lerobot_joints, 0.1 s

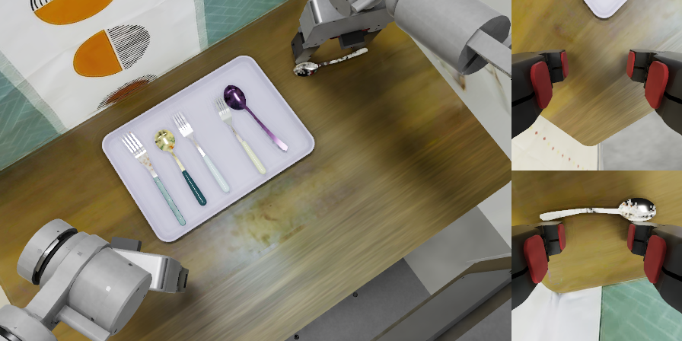R joints 19 115 63 49 -148 -54 20, 576 -306 21, 22 -8 -97, 33 94 0, 106. L joints -62 84 -145 108 30 64 -23, 370 270 96, 0 1 -100, -71 -70 0, 106. Camera 222 128 1032, 20 -14 -97, -56 -83 0
{"right_j1.pos": 18.8, "right_j2.pos": 115.0, "right_j3.pos": 63.4, "right_j4.pos": 48.9, "right_j5.pos": -148.5, "right_j6.pos": -54.0, "right_j7.pos": 19.7, "right_grip.pos": 100, "left_j1.pos": -62.0, "left_j2.pos": 83.6, "left_j3.pos": -145.0, "left_j4.pos": 108.1, "left_j5.pos": 29.7, "left_j6.pos": 63.5, "left_j7.pos": -22.8, "left_grip.pos": 100}

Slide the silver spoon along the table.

{"right_j1.pos": 19.5, "right_j2.pos": 114.3, "right_j3.pos": 64.8, "right_j4.pos": 49.6, "right_j5.pos": -148.5, "right_j6.pos": -54.1, "right_j7.pos": 14.3, "right_grip.pos": 100, "left_j1.pos": -62.0, "left_j2.pos": 83.6, "left_j3.pos": -145.0, "left_j4.pos": 108.1, "left_j5.pos": 29.7, "left_j6.pos": 63.5, "left_j7.pos": -22.8, "left_grip.pos": 100}
